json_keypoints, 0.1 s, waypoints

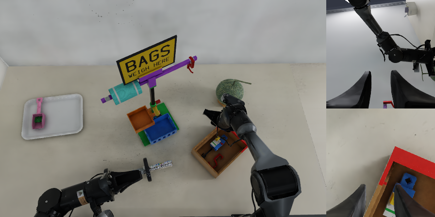R 371 -245 110, 23 -2 -97, -47 -88 -9, 32. L 126 62 356, 28 -96 7, 11 -4 -99, 23. Camera -2 -7 1046, 43 -1 -90, -2 -100 0
{"right": {"points": [343.4, -242.7, 226.7, 382.9, -222.3, 112.3, 358.7, -267.9, 107.5]}, "left": {"points": [91.8, 176.7, 347.9, 128.2, 61.1, 334.9, 123.5, 62.8, 377.4]}}

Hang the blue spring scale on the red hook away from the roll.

{"right": {"points": [336.9, -245.4, 218.7, 364.7, -228.1, 100.4, 330.1, -266.9, 98.0]}, "left": {"points": [92.8, 176.9, 347.3, 129.3, 61.3, 333.7, 124.5, 63.0, 377.3]}}
